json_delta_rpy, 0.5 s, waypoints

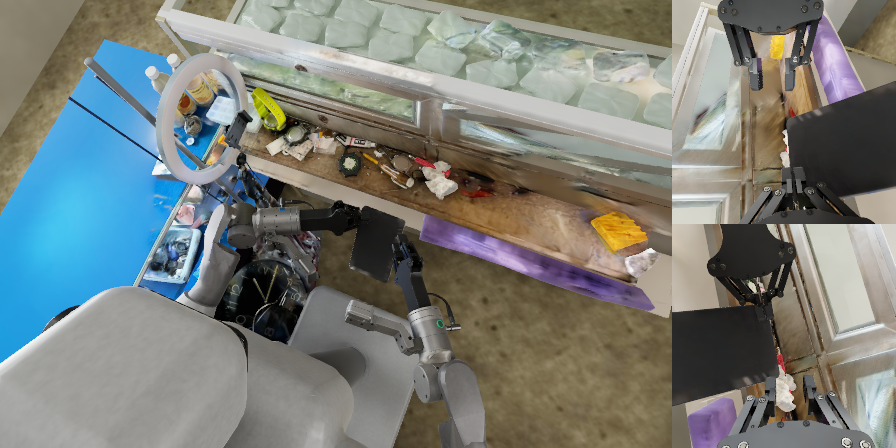R 328 -90 176, 78 58 -24, 41 -19 89, 26. L 362 -5 153, 44 -87 -22, -38 4 -92, 3. Camera 181 -165 940, 18 26 -95, 38 -91 -18

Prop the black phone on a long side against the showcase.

{"right": {"position": {"x": 0.3, "y": 20.9, "z": -2.3}, "rotation": {"roll": -5.0, "pitch": -2.3, "yaw": 3.2}}, "left": {"position": {"x": 1.5, "y": -8.5, "z": 6.5}, "rotation": {"roll": -0.4, "pitch": -0.5, "yaw": -0.2}, "grip": 0.00}}
